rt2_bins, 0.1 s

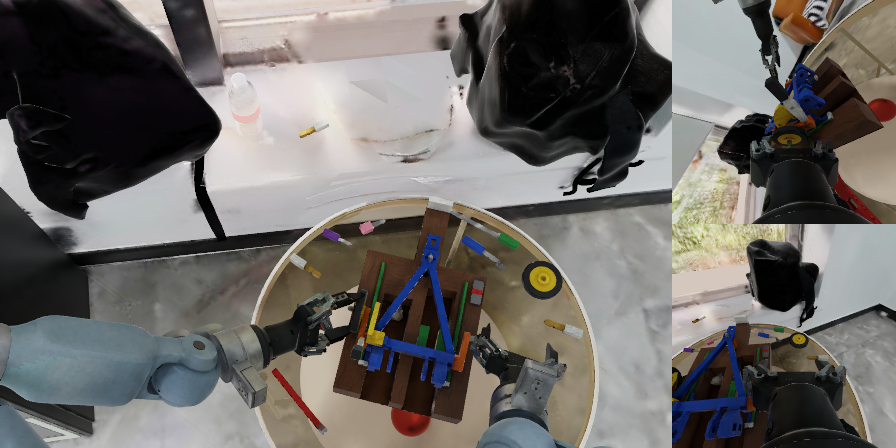R 488 -146 182, 73 4 -68, 6 -100 0, 93. L 431 106 158, 70 -63 -35, -49 -6 -87, 72. Camera 129 17 1232, 37 15 -92, 39 -92 0

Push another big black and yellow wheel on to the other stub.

0 138 124 123 128 128 125 25 128 128 127 127 134 128 91
